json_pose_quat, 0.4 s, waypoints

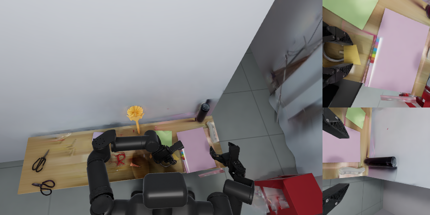R 373 -332 218, 79 22 -57, 26 -97 -1, 108. L 306 -56 62, 7 -32 -95, -88 -47 9, 49. Camera 52 -4 1353, 44 3 -90, 4 -100 -1
{"right": {"position": [0.373, -0.332, 0.218], "rotation": [0.065, -0.880, -0.111, -0.458], "gripper": 0.108}, "left": {"position": [0.306, -0.056, 0.062], "rotation": [0.120, 0.849, -0.502, 0.114], "gripper": 0.049}}

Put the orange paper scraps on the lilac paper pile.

{"left": {"position": [0.298, -0.153, 0.059], "rotation": [0.174, 0.748, -0.619, 0.165], "gripper": 0.039}}
